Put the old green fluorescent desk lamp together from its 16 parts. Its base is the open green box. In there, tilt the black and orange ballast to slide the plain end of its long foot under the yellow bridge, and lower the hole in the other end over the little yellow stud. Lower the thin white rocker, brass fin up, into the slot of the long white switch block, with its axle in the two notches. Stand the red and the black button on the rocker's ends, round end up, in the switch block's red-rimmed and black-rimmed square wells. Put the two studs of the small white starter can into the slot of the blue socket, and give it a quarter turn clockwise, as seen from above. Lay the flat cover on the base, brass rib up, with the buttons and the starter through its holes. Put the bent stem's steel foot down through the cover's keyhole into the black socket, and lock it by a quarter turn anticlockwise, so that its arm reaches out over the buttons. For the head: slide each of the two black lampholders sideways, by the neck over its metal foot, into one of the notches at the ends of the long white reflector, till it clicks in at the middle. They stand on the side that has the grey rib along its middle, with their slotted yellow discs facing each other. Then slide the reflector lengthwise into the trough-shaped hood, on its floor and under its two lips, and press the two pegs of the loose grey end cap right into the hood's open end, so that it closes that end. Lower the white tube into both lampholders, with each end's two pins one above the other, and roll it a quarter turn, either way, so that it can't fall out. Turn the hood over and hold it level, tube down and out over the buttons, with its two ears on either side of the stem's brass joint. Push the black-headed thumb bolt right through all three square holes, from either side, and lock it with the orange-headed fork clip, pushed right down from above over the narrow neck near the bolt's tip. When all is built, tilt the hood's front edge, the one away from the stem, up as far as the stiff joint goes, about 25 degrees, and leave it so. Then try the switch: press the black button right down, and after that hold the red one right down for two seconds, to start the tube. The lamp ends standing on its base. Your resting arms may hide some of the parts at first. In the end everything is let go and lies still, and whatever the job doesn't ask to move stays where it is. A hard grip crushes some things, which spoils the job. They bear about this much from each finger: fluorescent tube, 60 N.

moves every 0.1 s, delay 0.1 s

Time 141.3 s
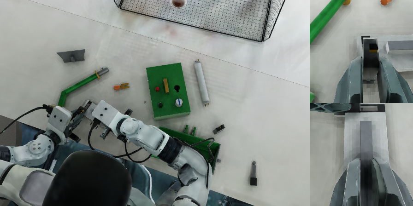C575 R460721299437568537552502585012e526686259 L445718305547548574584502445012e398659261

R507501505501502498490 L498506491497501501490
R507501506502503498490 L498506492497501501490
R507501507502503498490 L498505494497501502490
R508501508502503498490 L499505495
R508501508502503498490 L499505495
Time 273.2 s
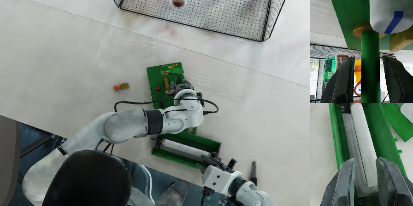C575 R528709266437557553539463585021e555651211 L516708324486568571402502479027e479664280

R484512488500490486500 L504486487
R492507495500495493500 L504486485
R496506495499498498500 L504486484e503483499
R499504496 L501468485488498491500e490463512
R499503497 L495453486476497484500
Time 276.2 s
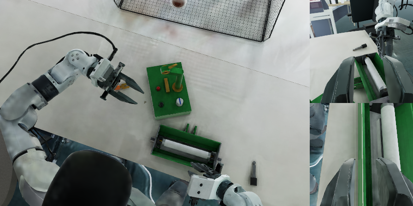C575 R524712262440564548526459587021e555647212 L492672300586502449449509415027e421667289

L500492500500500497500
L500493500
L500495499
L500497499
hold
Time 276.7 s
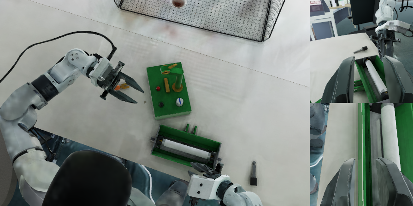C575 R524712262440564548526459587021e555648212 L492671300586500448449510415027e421667289

hold
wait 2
R496505503
R493509506
R490512508
R490513506
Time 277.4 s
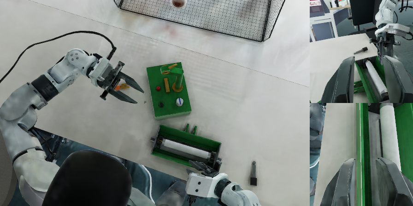C575 R523714265440563549527459587021e555652211 L492670300586500449449510415027e421667289

R493510503
R494508502
R494506503
R493505505
R493505504
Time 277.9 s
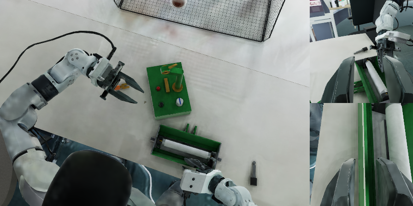C575 R520718266440564548527459587021e555659210 L492670300586500449449510415027e421667289

R493505504
R493505504
R495503503
R496501501
R497499501
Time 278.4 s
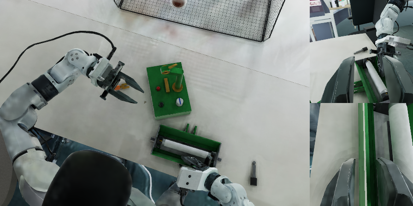C575 R519720267440564548527460588021e555661210 L492670300586500449449510415027e421667289

R497498501
R497498501
R497498501
R498498501
R498498501
R499499501
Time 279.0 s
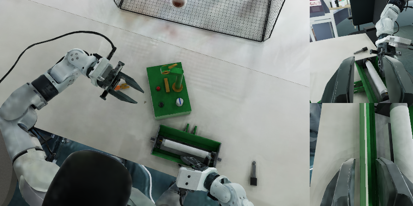C575 R518720267439564548526460588021e555662210 L492670300586500449449510415027e421667289

hold
hold
hold
hold
R501500501499500499479
R501500500499500499479
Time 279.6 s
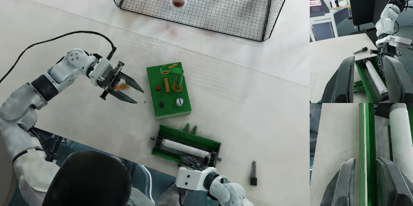C575 R518719268439564547526460588009e555662210 L492670300586500449449510415027e421667289

R500500500500500500492
hold
hold
hold
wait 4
R500498500 L505500497500500500540
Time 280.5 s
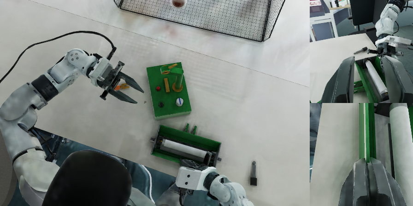C575 R518720267440564547526460588002e555661210 L492670300586500449449510415027e421667289

R500496500 L509499494500500500540
R500495500 L511500492500501500540
R499494502 L512501491500501500523
R498488503 L508501494500501500510
R498482502 L504501497
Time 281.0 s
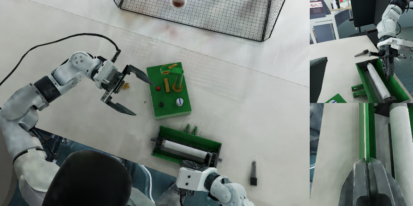C575 R518718267440565546525460588002e555659210 L496670298586499449450510414082e422667289

R514468501507503511498 L502501498
R528456501513505522498 L501501499
R525442510520506530498
R514432518523506532498
R493432523522506532498
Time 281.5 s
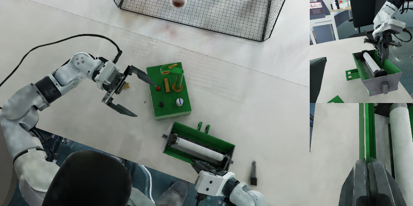C575 R525698269427532561546457578002e555658209 L496670298586499449449510415082e422667289

R482436527520507530498
R467445527517505530498
R460449527517505529498
R458462522514504526498
R457473516512503522498
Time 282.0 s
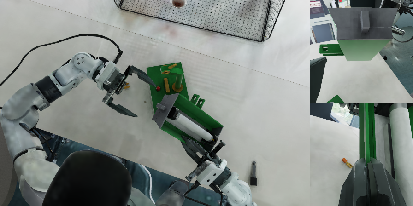C575 R511677281431482570571465561002e553668209 L496670298586499449449510415082e422667289

R465485509509501516498
R473491505507500511498
R484495501504499504498
R490496499502499502498
R494495497e497504499
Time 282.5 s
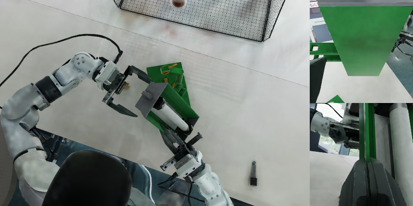C575 R503675284436470570576471558002e549680211 L496670298586499449449510415082e422667289

R495495497
R496494498503498500498
R496494498503498500498
R497495498
R498496498
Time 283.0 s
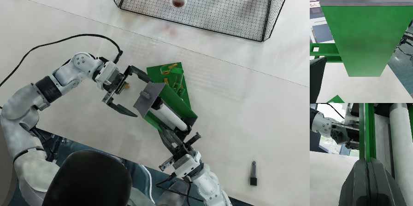C575 R502674284435469570576471558002e549680211 L496670298586499449449510415082e422667289

R499497499
hold
hold
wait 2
L507498495
L512497491
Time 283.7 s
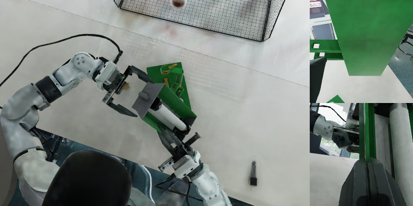C575 R502673283435469569576470558002e549680211 L497670297586499449449510414082e422667289

L514496489501501500500
L510498491
L509500493
L508501494
L507501494
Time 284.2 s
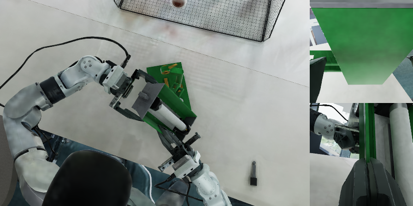C575 R502673283435469569576470558002e549680211 L502669294586500448449511415082e424667290

L507501495
L507501495
L508501495
L505501496
L502500497
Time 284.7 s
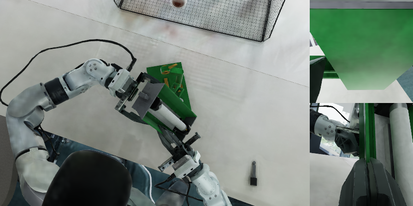C575 R502673283435469569576471558002e549680211 L504670293586500448449511415082e425668291

hold
hold
hold
hold
hold
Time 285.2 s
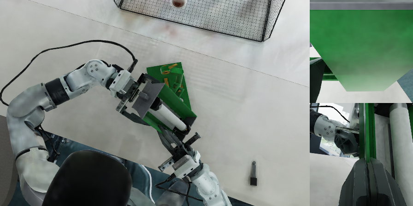C575 R502673283435469569576471558002e549680211 L504670292585500448448511415082e425668291

hold
hold
L500500500500500500473
L500500500500500500473
L500500500500499500484
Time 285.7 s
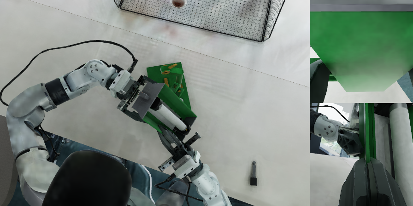C575 R502673283435469569576471558002e549680211 L504670292585500448448511415070e425668291

L500500500500500500486
L500500500500500500486
L501501501500500500486
hold
hold
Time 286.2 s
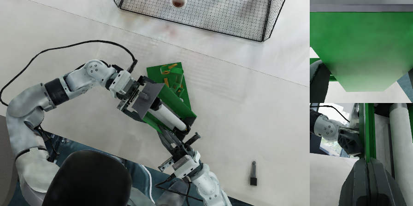C575 R502673283435469569576471558002e549680211 L504670292585500448448511415070e425668291

hold
hold
R500500500500500500514
R500500500500500500508
R500502500 L500498500
R500505501 L500495499
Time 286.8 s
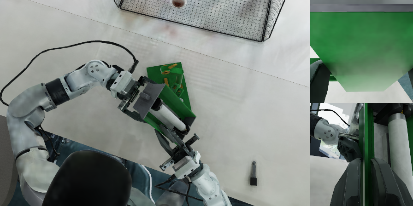C575 R502672283435467568576470558010e549680211 L504671292586502448448510415070e425668291

R500504501 L500496499
R500503501 L499496499
R500503500 L499497499
L499498500
hold
